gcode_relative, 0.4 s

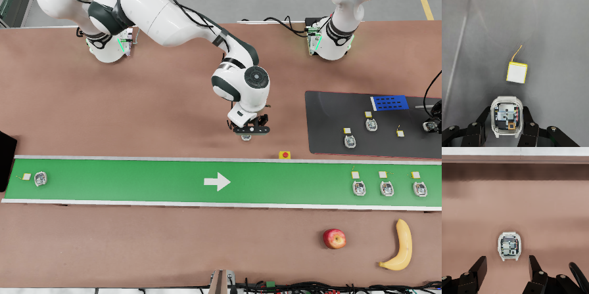R 431 114 78, 0 0 -100, 1 -100 0, 58. L 407 888 29, 1 1 -100, 100 6 1, 42. Camera 859 22 1055, -33 -1 -94, 0 100 -2

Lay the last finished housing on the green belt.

T1 G91 G1 X0.0 Y0.0 Z0.0 A0.0 B0.0 C0.0 S58.6
T2 G91 G1 X40.6 Y-5.1 Z33.8 A0.1 B0.1 C-15.6 S1.1
